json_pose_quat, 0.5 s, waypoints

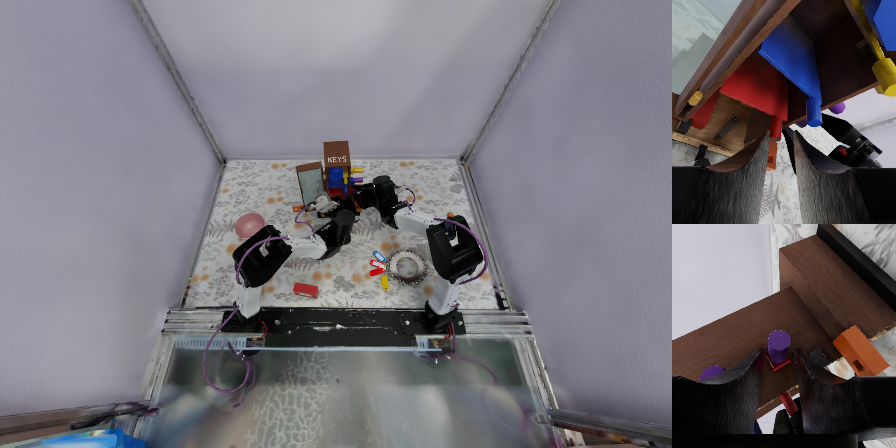R 462 -55 140, 80 34 -48, -50 -5 -86, 35. L 408 -15 159, 100 6 -7, 9 -69 72, 24. Camera -173 -1 957, 51 2 -86, 1 -100 -2
{"right": {"position": [0.462, -0.055, 0.140], "rotation": [0.444, -0.680, 0.529, -0.246], "gripper": 0.035}, "left": {"position": [0.408, -0.015, 0.159], "rotation": [0.246, 0.663, 0.305, 0.638], "gripper": 0.024}}

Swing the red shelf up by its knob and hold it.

{"right": {"position": [0.434, -0.079, 0.151], "rotation": [0.431, -0.677, 0.540, -0.253], "gripper": 0.036}, "left": {"position": [0.409, 0.001, 0.153], "rotation": [0.233, 0.664, 0.307, 0.641], "gripper": 0.040}}
